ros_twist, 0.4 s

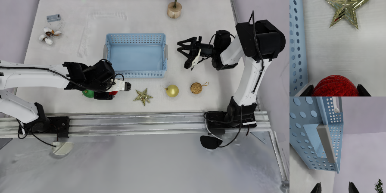R 341 -201 95, 30 94 -14, 13 11 99, 35. L 142 109 71, 22 -35 -91, -96 6 -26, 57. Camera -222 -19 876, 38 -1 -93, -3 -100 0

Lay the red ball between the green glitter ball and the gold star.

right_twist: {linear: {x: -0.001, y: 0.003, z: -0.022}, angular: {x: 0.01, y: -0.01, z: -0.01}}
right_gripper: {position: 0.035}
left_twist: {linear: {x: 0.000, y: 0.001, z: -0.001}, angular: {x: 0.01, y: 0.00, z: 0.00}}
left_gripper: {position: 0.051}
